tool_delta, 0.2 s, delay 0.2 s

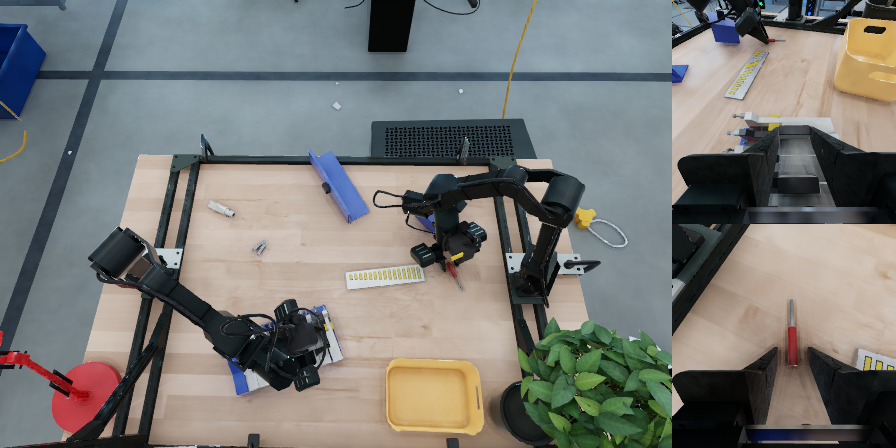R 278 1000 343, 20 85 -48, -91 -1 -41, 33. L -49 946 149, 73 64 25, 32 0 -95, 35. Camera 1013, -1 91 42, 100 2 0

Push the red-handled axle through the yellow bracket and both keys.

R501499503500500500467 L500500500500500500489
